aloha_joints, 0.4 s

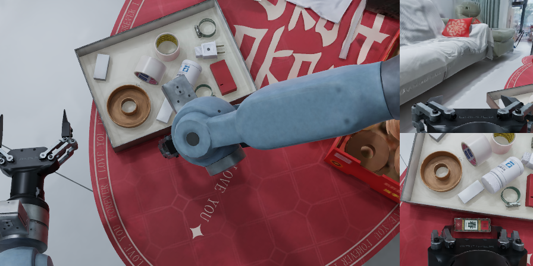R joints 31 64 -91 102 144 -14 53, 452 -43 17, 24 6 -97, 25 -97 0, 66. L joints 73 -80 -31 -114 -8 24 7, 534 198 127, 94 -17 -29, -18 -98 -1, 104. Camera 164 7 1101, 26 -7 -96, -26 -97 0
[1.269, -1.398, -0.534, -1.995, -0.138, 0.426, 0.118, 1.00, 0.542, 1.113, -1.586, 1.776, 2.510, -0.248, 0.931, 0.64]

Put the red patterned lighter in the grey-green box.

[1.269, -1.398, -0.534, -1.995, -0.138, 0.426, 0.118, 1.00, 0.569, 1.102, -1.576, 1.798, 2.536, -0.260, 0.948, 0.25]
